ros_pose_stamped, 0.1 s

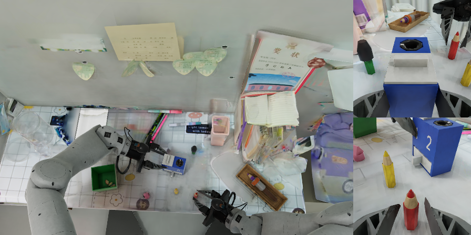R 277 -89 39, 51 72 -47, 81 -58 0, 33. L 397 29 61, -18 -89 -43, -98 20 0, 44. Camera 66 -32 1227, 41 2 -91, 4 -100 -1
right_pose: {position: {x: 0.2769, y: -0.0893, z: 0.0394}, orientation: {x: -0.763, y: -0.393, z: -0.456, w: 0.233}}
right_gripper: {position: 0.0332}
left_pose: {position: {x: 0.3966, y: 0.0295, z: 0.0610}, orientation: {x: 0.533, y: -0.655, z: 0.339, w: 0.415}}
left_gripper: {position: 0.0440}

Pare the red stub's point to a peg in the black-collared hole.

right_pose: {position: {x: 0.2772, y: -0.0887, z: 0.0390}, orientation: {x: -0.764, y: -0.393, z: -0.456, w: 0.233}}
right_gripper: {position: 0.0295}
left_pose: {position: {x: 0.3964, y: 0.0294, z: 0.0610}, orientation: {x: 0.533, y: -0.655, z: 0.339, w: 0.415}}
left_gripper: {position: 0.0330}
